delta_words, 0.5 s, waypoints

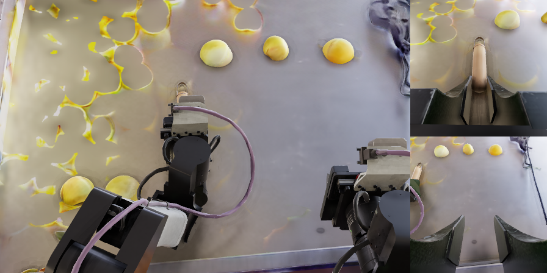R 225 704 415, -2 22 98, 100 0 2, 48. L -25 832 604, -7 10 99, 100 0 7, 23. Camera 852, 1 82 57, 100 -2 0

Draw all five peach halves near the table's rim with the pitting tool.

R right 0 tipaway 0 close 1 L left 4 down 2 near 1 ccw 1 close 23
